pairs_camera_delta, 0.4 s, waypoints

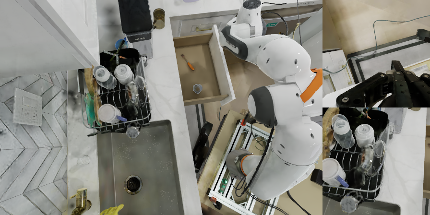R 458 -345 956, 24 24 94, -22 96 -19, 0. Camera 1070, 0 -21 -98

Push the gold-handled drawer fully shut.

position x=-30 y=-5 z=+44 rotation rx=+1.6 ry=-8.9 rz=-0.2
